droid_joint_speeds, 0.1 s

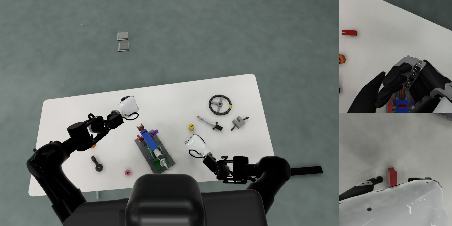R joints 46 -35 -13 97 -136 -9 -39, 361 -151 30, 21 18 -96, 70 66 28, 42, tips -36 113 223, -29 171 204, -40 120 159, -60 125 150, -80 130 142. L joints -101 32 30 -82 119 -3 -2, 518 162 198, 28 16 -95, 48 -88 -1, 41, tips 36 116 225, 30 174 207, 41 123 159, 61 128 151, 82 135 145. Camera 22 -29 1224, 41 -1 -91, -6 -100 -2

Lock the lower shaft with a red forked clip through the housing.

[-0.26, 0.11, 0.30, -0.26, -0.18, 0.05, 0.19, 0.61, 0.000, 0.000, 0.000, 0.000, 0.000, 0.000, 0.000, 0.000, 0.000, 0.000, 0.000, 0.000, 0.000, 0.000, 0.000, 0.00, 0.00, 0.00, 0.00, 0.00, 0.00, 0.00, 0.50, 0.000, 0.000, 0.000, 0.000, 0.000, 0.000, 0.000, 0.000, 0.000, 0.000, 0.000, 0.000, 0.000, 0.000, 0.000]
